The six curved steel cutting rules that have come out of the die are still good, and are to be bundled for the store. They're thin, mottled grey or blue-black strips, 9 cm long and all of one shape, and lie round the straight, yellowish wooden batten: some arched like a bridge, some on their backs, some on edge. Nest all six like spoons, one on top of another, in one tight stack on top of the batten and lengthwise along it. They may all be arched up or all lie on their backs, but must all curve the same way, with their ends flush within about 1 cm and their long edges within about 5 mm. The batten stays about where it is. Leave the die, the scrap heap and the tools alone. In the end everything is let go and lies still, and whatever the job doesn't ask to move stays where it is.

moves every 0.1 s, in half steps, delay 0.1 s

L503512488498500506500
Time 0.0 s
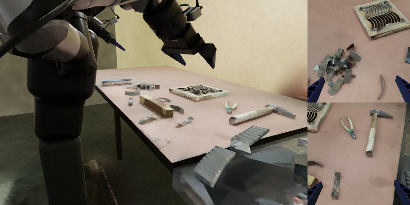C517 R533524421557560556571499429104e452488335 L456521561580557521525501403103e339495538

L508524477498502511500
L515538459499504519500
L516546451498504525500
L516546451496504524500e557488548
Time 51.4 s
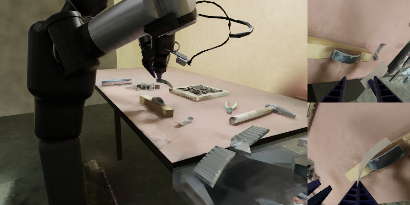C517 R503549487504586551479551416001e507482385 L503547501529579446576447463041e421492556

R471482514516488494500 L496482495495534489500
R474484514513490494500 L493482496496534488500e524494485
R477486513512492496500 L493482496496536488500e527488482
R481488511511492498500 L494484498498534492500
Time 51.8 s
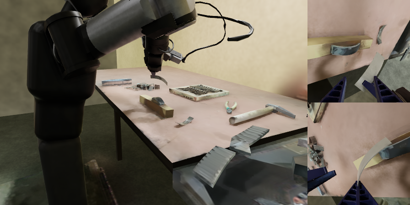C517 R497546490502579561488561422001e507482382 L501543500520575437558439446041e426494553

R482490509509494497500 L495484497497534491500
R484490509508494496500 L496482495496536488500
R483490508507494497500 L494482494495536489500
R487490508507494497500 L494482494495534489500
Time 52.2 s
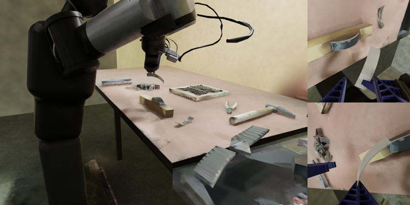C517 R493544492500575566492566425001e506483380 L500541500508573432537434434041e433495549

R492494504 L498486496497518493500e521486476
R496496502504498498500 L499488497497516493500e521484476
R495494504504496498500 L496492502500522493500
R495496504504496498500e495492497 L496490495499522494500
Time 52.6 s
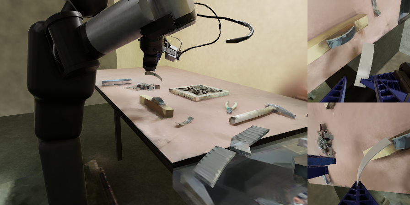C517 R491543493499573569496568427001e506482380 L499538500500571430520431430041e438494544

R498496503e495492497 L498488496499522494500
R498498499503498499500 L498488496497522493500
L499490497498516496500
L499492497499510497500
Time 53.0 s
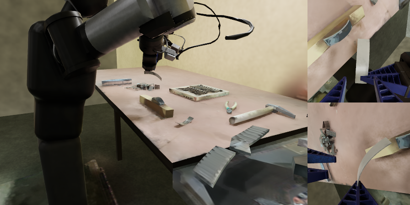C517 R490542494498571570497570429001e506482380 L498536500491570430505430429041e445494537

L499492497498508496500e506490487
L497496498498506499500
hold
L501500496
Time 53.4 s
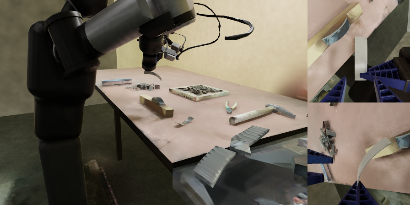C517 R490542494498571570497570429001e506482379 L497535500490570429502429429041e446494535

L502498494
L501498496
hold
hold
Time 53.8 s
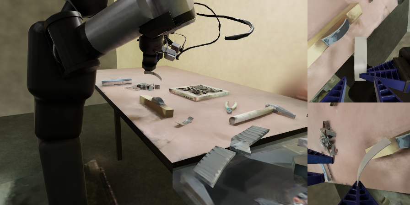C517 R490542494498571570497570429001e506482379 L498535499490570429502429429041e446494535

hold
R496500499496500499500 L495502497494500501500
R491502496490500501500 L491504496490500501500
R483500493480498501500 L485506497482498502500
R478500490474498502500 L478508493473500504500
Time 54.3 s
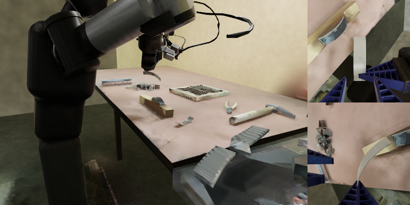C517 R489543493498575566497566425001e506481382 L496536498490566426502425433041e445495537

R477496492473498501500 L476512493471500504500
R478498490473500501500 L476510493469498503500
R479496491476500501500 L476508493472498503500
R479496491476500501500 L477510494476500503500
